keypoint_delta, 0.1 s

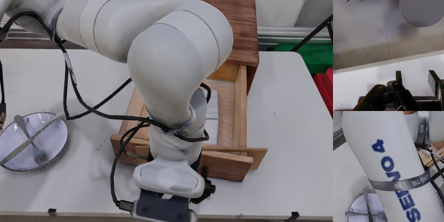R 12 536 208, -1 100 0, -98 -1 18, 43. Camera 607, 0 77 64, 100 0 0

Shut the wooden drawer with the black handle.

R501504505495501500503501499
